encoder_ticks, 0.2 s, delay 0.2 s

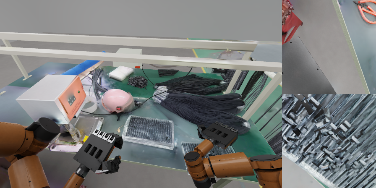R joints 122 -90 11 55 -22 -131 -65, 519 -474 64, 1 -15 -99, 2 99 -15, 22, tips -95 -80 143, -91 -106 141, -61 -115 141, -37 -90 42, -19 -109 35. L joints -123 -91 20 99 73 -111 85, 397 115 159, 17 -37 -92, 98 17 11, 41, tips -94 77 146, -98 118 149, -73 135 148, -37 90 43, -18 109 35. Torso joints 583. Base. Head 0 39. Camera 95 -1 787, 78 0 -63, 0 -100 0
3434,1029,2178,2670,1798,558,1313,22,-95,-80,143,-91,-106,141,-61,-115,141,-37,-90,42,-19,-109,35,647,1014,2273,3170,2874,785,3015,41,-94,77,146,-98,118,149,-73,135,148,-37,90,43,-18,109,35,583,0,0,2048,2048,2494

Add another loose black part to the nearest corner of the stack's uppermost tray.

3423,1039,2185,2694,1769,568,1298,21,-95,-81,142,-91,-106,142,-61,-115,141,-38,-91,42,-19,-109,35,647,1014,2273,3170,2874,785,3015,40,-95,77,146,-98,118,149,-73,135,148,-37,91,43,-18,109,35,583,0,0,2048,2048,2494
